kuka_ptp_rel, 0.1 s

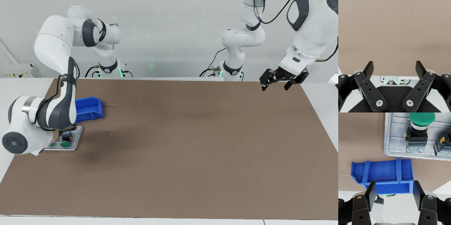R joints -2 41 -4 -66 -6 68 -12, 554 -488 124, -65 -8 -76, 12 -99 0, 56. L joints -3 -4 -6 -98 0 88 -4, 508 399 334, -12 1 -99, 1 -100 -2, 87. Camera 1034 -24 881, -60 1 -80, 0 100 1

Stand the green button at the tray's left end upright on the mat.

R: PTP_REL {A1 -0.03, A2 0.70, A3 -0.09, A4 0.80, A5 0.12, A6 -0.24, A7 0.01}
R: GRIP(56.4)
